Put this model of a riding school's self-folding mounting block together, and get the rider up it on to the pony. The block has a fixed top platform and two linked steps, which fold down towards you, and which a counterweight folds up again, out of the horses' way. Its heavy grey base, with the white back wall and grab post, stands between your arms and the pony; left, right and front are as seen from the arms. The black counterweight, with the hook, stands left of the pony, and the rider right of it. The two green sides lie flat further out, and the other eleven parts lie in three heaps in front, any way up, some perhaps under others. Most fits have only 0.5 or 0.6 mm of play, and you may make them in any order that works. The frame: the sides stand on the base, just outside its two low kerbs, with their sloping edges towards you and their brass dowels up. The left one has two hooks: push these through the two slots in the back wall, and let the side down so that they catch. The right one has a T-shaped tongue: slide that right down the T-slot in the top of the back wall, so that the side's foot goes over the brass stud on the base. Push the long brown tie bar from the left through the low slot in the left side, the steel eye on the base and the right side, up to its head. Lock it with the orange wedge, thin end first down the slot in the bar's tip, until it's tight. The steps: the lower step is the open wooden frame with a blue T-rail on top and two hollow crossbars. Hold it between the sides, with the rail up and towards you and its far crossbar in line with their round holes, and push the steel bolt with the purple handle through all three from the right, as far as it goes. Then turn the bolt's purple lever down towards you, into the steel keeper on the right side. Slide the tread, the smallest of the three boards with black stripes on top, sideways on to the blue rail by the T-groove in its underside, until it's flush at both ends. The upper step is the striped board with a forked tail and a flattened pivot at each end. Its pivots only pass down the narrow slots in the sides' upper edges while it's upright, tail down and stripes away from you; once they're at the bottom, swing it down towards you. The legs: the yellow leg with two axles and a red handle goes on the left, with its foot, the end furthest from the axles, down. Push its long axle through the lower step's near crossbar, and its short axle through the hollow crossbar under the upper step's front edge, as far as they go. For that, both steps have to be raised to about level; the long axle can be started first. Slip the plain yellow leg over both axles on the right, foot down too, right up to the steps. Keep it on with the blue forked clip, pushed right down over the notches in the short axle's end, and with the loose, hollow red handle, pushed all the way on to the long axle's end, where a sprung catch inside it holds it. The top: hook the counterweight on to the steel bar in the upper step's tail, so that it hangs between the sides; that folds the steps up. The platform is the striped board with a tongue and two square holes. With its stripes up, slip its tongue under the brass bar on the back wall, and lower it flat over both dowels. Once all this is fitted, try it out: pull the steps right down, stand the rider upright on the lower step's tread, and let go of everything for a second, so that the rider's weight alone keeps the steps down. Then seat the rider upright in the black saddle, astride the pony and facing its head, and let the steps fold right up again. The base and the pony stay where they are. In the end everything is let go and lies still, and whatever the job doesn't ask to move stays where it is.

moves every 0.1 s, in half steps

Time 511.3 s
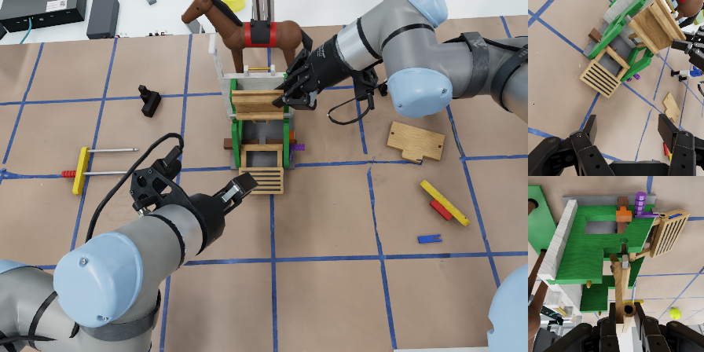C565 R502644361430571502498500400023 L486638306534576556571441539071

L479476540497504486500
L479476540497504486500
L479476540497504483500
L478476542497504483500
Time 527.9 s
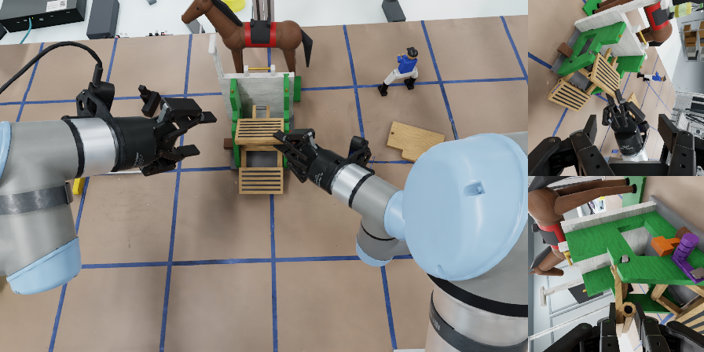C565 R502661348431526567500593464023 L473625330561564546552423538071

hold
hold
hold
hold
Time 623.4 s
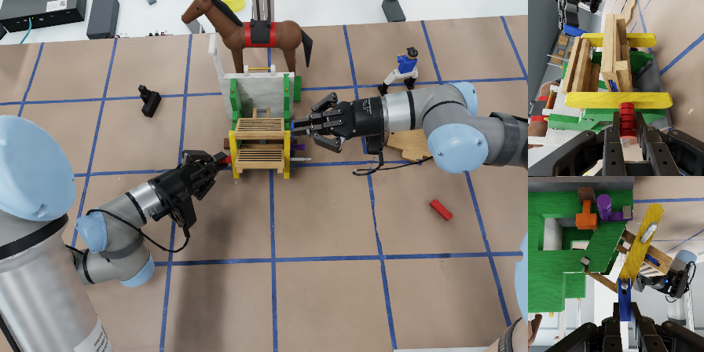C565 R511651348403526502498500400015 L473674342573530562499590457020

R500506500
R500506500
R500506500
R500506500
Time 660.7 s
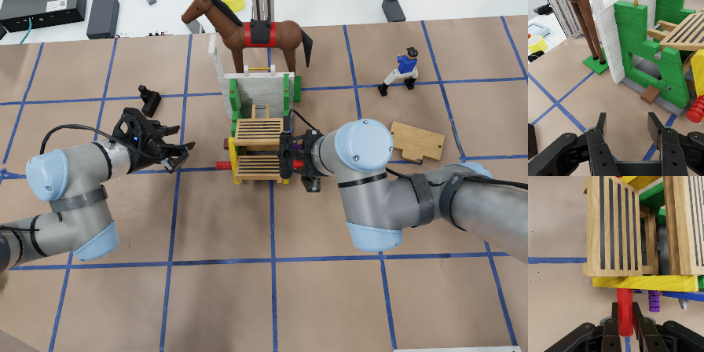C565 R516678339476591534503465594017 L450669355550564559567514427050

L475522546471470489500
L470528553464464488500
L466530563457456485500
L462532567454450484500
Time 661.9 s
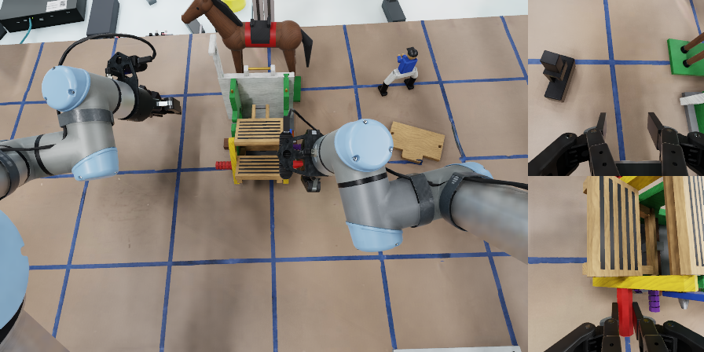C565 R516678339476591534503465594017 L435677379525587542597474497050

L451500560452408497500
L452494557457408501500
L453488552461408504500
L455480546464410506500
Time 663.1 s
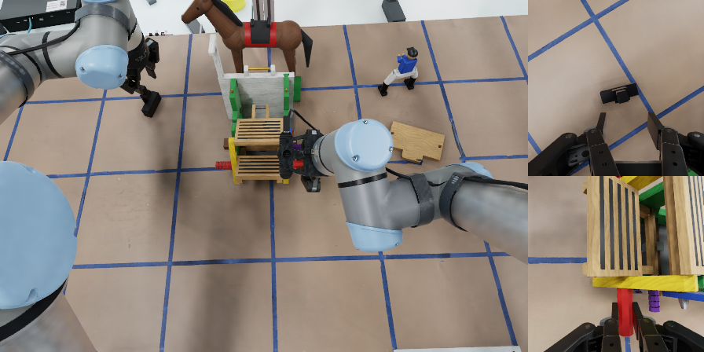C565 R516677339476591534503465594017 L421667393485598513548495588050

L480466509494454515500
L483470507496462514500
L487476505497470511500
L490484503498478508500
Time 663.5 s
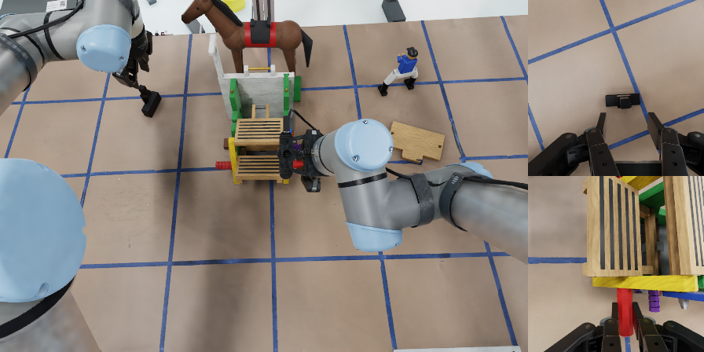C565 R516677339476591534503465594017 L419663394477597509533499595050

L494492501498486505500
L497498502499492503500
hold
hold
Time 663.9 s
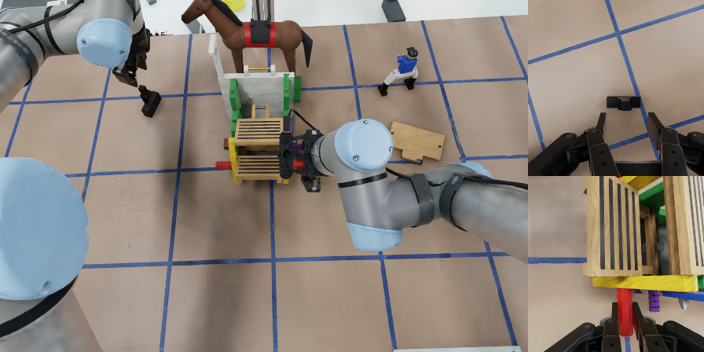C565 R516677339476591534503465594017 L418662395475597507528500596050

hold
hold
hold
hold
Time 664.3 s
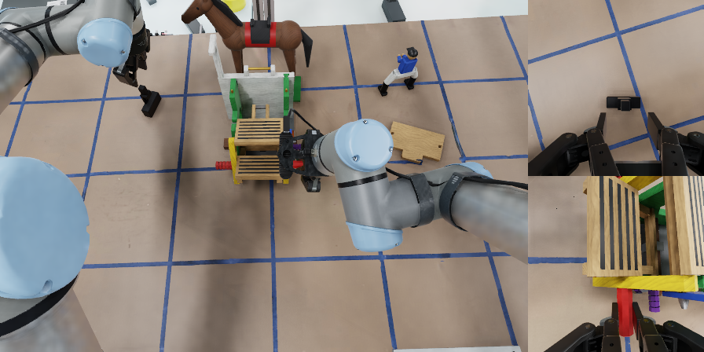C565 R516677339476591534503465594017 L418662395475597507528500596050

hold
hold
hold
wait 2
L498510501500500500480
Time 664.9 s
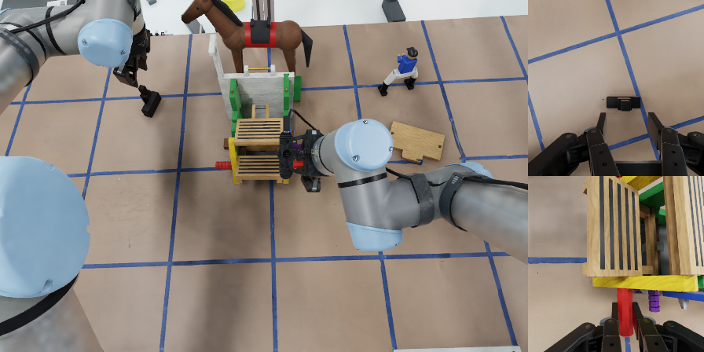C565 R516677339476591534503465594017 L418663395475597507528500596050

L498520501500500500480
L497528502500502500480
L497534502
L497530502500502500493
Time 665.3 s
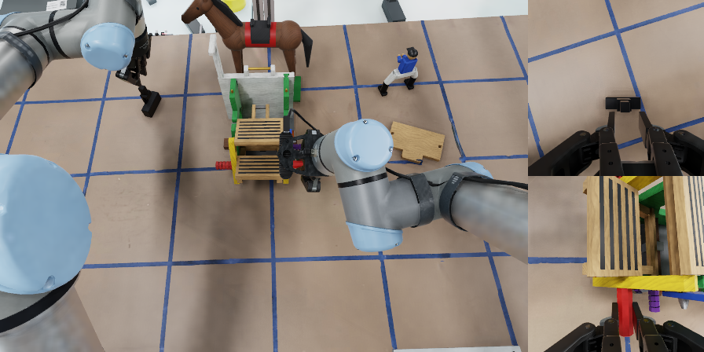C565 R516677339476591534503465594017 L418665395475597507529500596029

L495530503
L494528501
L494528501
L494526501
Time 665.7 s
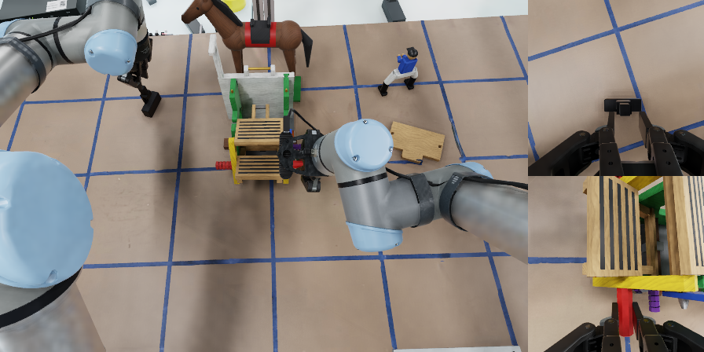C565 R516677339476591534503465594017 L417668395475597508529500596030

L494524501
L496522500
L496520500
L496520500
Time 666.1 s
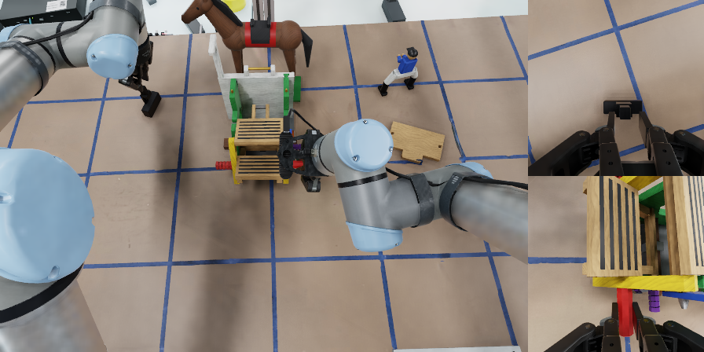C565 R516677339476591534503465594017 L417671396475597508529500596030

L496518500
L496516500
L497514499
L497514499
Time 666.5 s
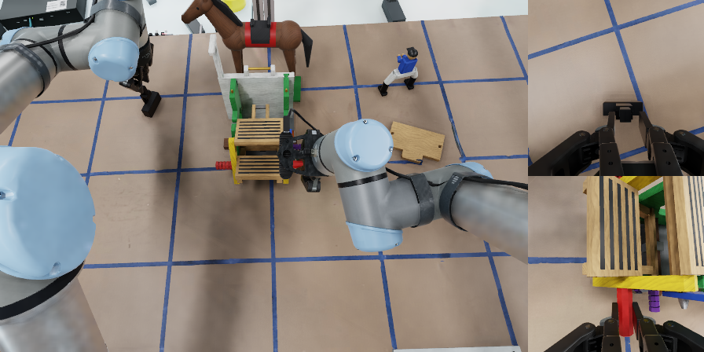C565 R516677339476591534503465594017 L416672396475597508529500596030

L497512499
L497512499
L497512499
L497512499
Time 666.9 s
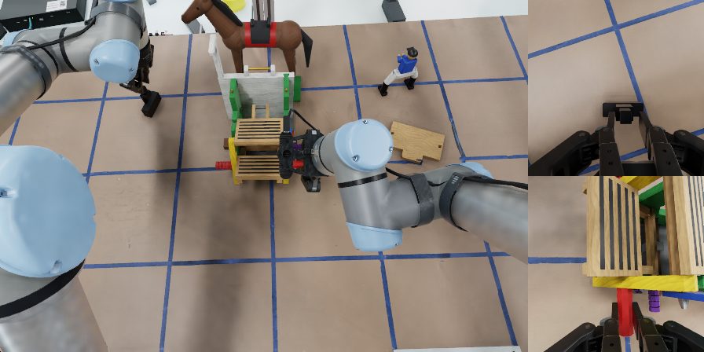C565 R516677339476591534503465594017 L416673396475597508529500596030

L497510499
L497510499
L497510499
L497510499
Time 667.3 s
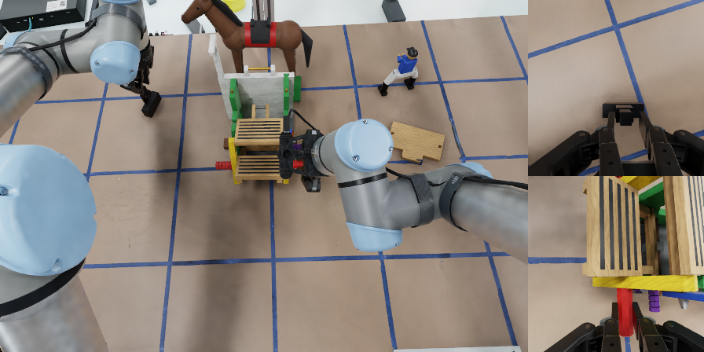C565 R516677339476591534503465594017 L416674396475597508529500596030

L497510499
L497512499
L497510499
L499508498
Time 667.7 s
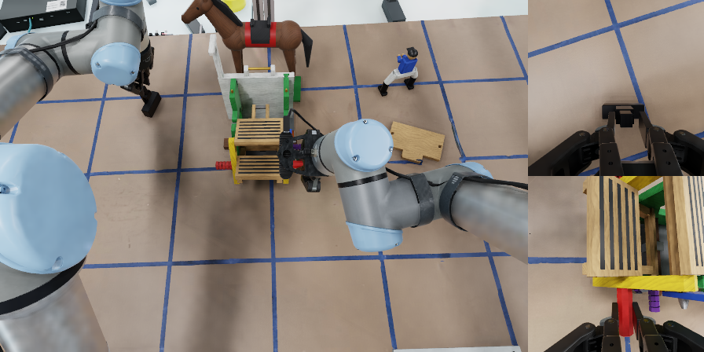C565 R516677339476591534503465594017 L416675396475597508529500596030

L499506498
L499504498
hold
hold
L499502498500500500470
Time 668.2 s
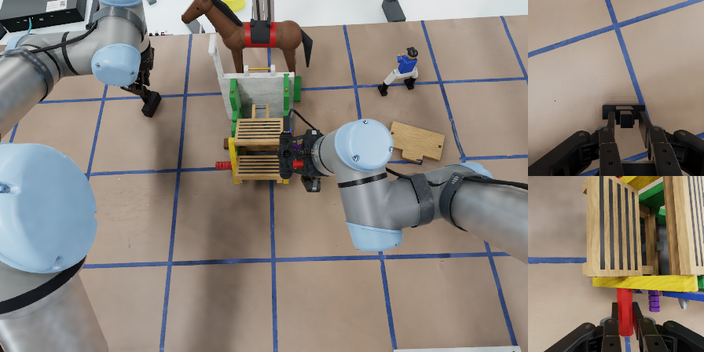C565 R516677339476591534503465594017 L416676396475597508529500596030

L499502498500500500470
L500500500500500500470
hold
L500498500500500500483
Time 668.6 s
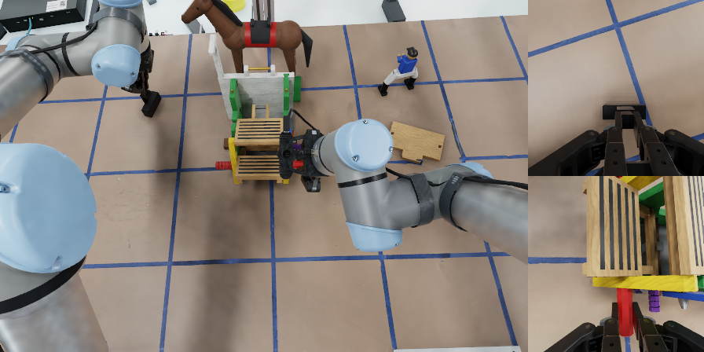C565 R516677339476591534503465594017 L415676396475597507529500596015

L500498500500500500485
L500498500500500500485
L500498500500500500485
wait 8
L500488500
L500476500
L501470502
L499460503
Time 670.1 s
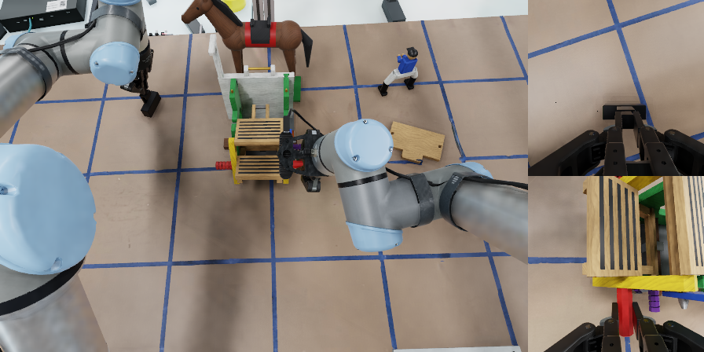C565 R516677339476591534503465594017 L416675395475597507529501596015

L499454503
L499450503
L499454503
L499454503
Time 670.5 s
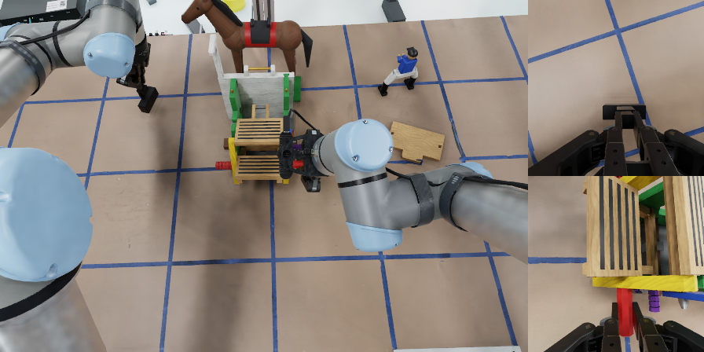C565 R516677339476591534503465594017 L415670395475597507529501596015

L499456503
L499466503
L499476503
L499484503
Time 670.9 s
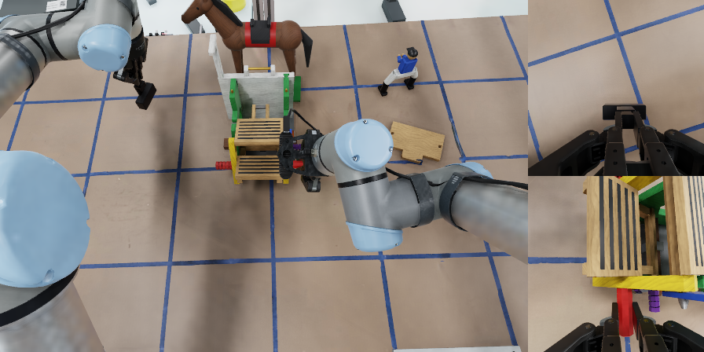C565 R516677339476591534503465594017 L415666395475597507529501596015

L500490504
L501492502
L501496502
hold
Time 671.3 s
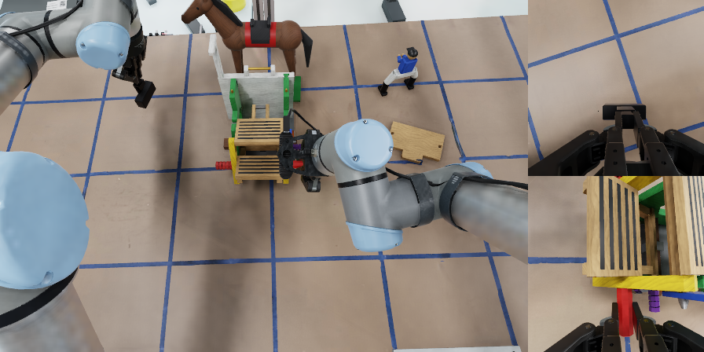C565 R516677339476591534503465594017 L415665396475597507529500596015

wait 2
L538470490499510498490
L631394456499536498490
L743300397498570497490
L725314403498566497490
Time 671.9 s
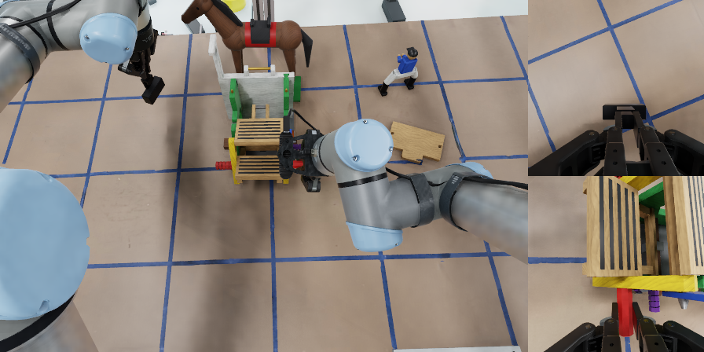C565 R516677339476591534503465594017 L428654392477597510541500591015

L678354416498552497490
L710322368496566498490
L658368393497550499490
L697328345499566498490
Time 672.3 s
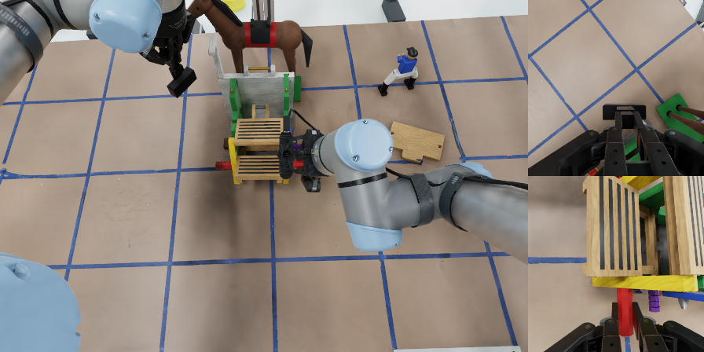C565 R516677339476591534503465594017 L452633379481597515562500578015

L648368375499550498490
L634380376499548498490
L589420410499532498490
L556450441498522501490
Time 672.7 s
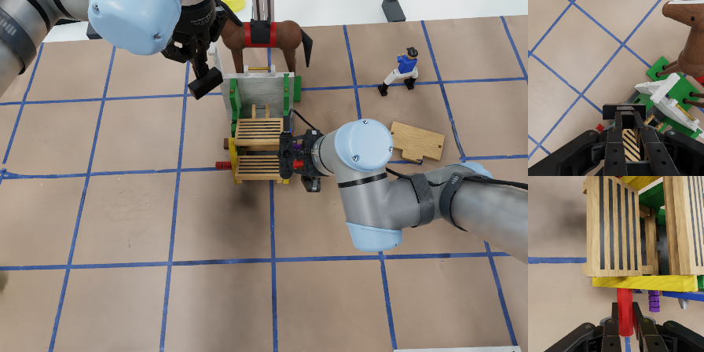C565 R516677339476591534503465594017 L469618365485597518576500565015

L531474466498512501490
L515490482498506501490
L507496492
L502498496
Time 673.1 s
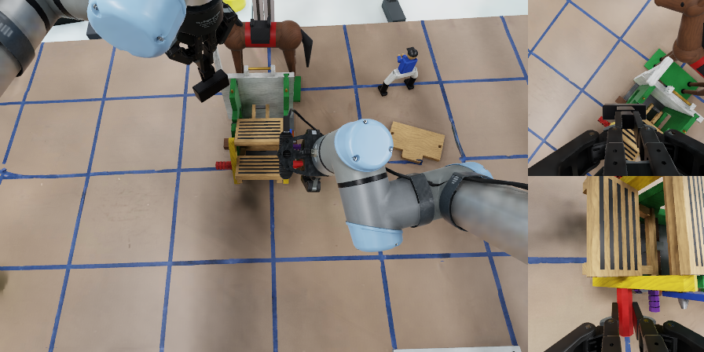C565 R516677339476591534503465594017 L471616362486597518579500562015

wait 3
L505502504500504500490
L518510515500516500490
L538518531499534498490
L562532548501554497490
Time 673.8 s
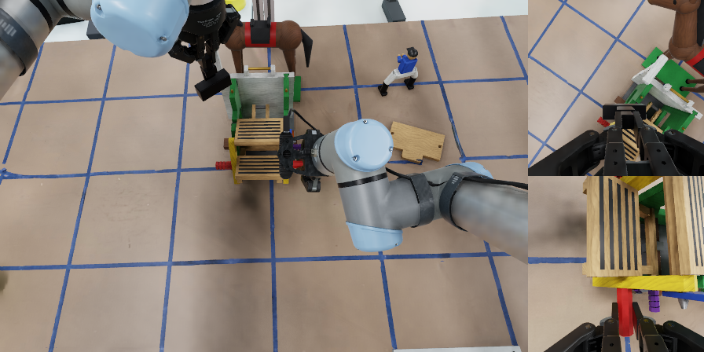C565 R516677339476591534503465594017 L473616363487597519582500557015

L583542561502570499490
L597550569502584499490
L605554572504588500490
L603554568505588502490
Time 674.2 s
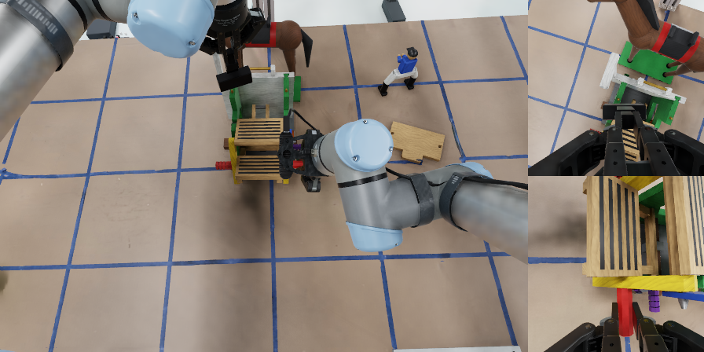C565 R516677339476591534503465594017 L484622370494597522596500528015

L593548560505578502490
L572538546505560502490
L550528531503540501490
L530518520503524501490
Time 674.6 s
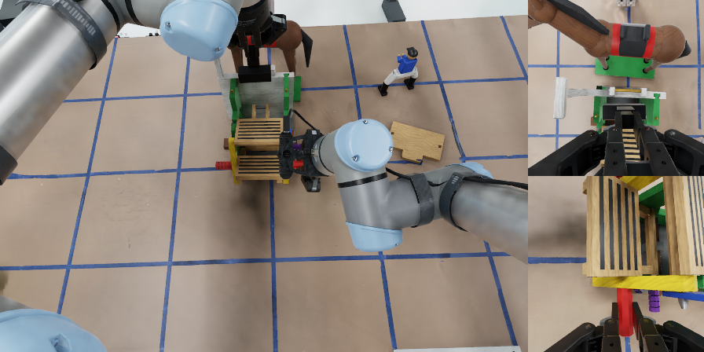C565 R516677339476591534503465594017 L493626376500597525600500501015

L516512512500512500490
L508508507
L504506502
L503504501
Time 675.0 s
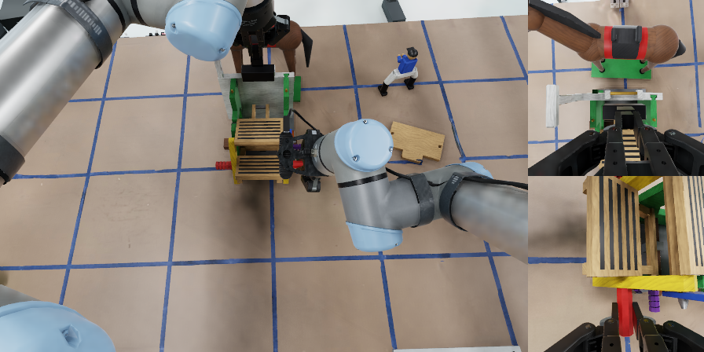C565 R516677339476591534503465594017 L494627377501597526600500497015

L503504501
L503504501
L501504502
L501504502
L501504502
L501504502
L501504502
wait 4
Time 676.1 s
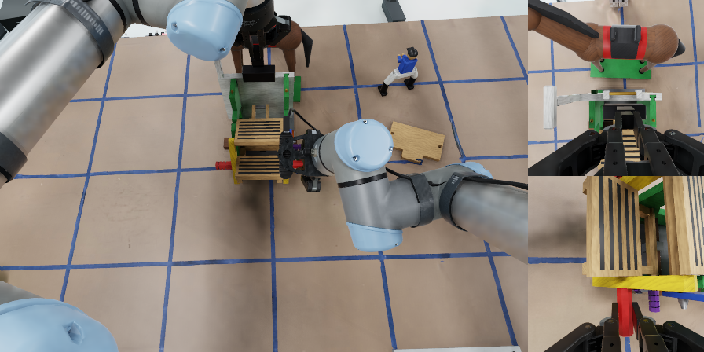C565 R516677339476591534503465594017 L494627377501597525600500497015

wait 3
L499510498503500501490
L500520500
L500530500506500499490
L499536498506500499490
L499528498
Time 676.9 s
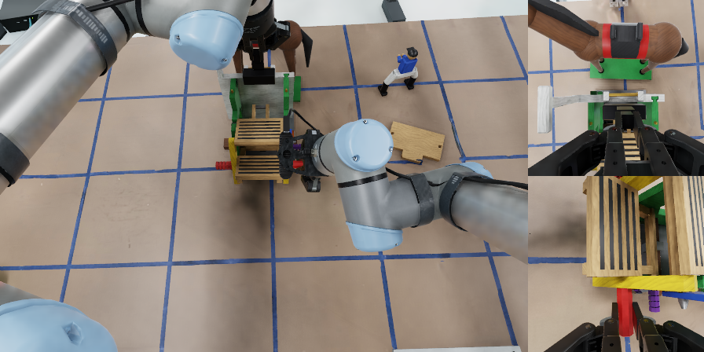C565 R516677339476591534503465594017 L494631378501596527600500497015

L499528498
L499526498
L500522500
L500522500
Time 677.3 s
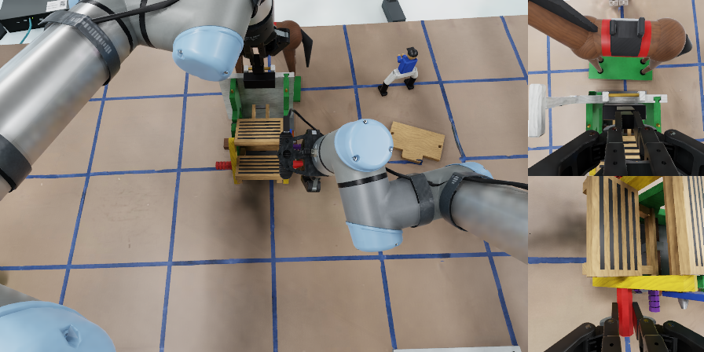C565 R516677339476591534503465594017 L494634378501596528600499497015

L500524500
L500524500
L499526498
L499524498
